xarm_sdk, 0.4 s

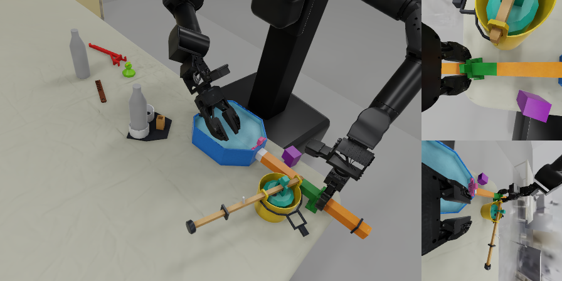R 405 259 160, -7 82 -57, 100 9 0, 38. L 259 588 35, -1 4 -100, -99 -13 0, 33. Camera 989 687 865, -52 -46 -72, -75 65 13
right.set_servo_cartesian([404.6, 258.7, 160.0, 179.9, -55.0, 95.2])
right.set_gripper_position(395)
left.set_servo_cartesian([258.6, 588.1, 35.2, 179.8, 2.5, -82.7])
left.set_gripper_position(338)

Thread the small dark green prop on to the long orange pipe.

right.set_servo_cartesian([404.4, 258.8, 160.0, 180.0, -55.0, 95.2])
right.set_gripper_position(404)
left.set_servo_cartesian([258.2, 587.9, 35.1, 179.8, 2.5, -82.7])
left.set_gripper_position(535)
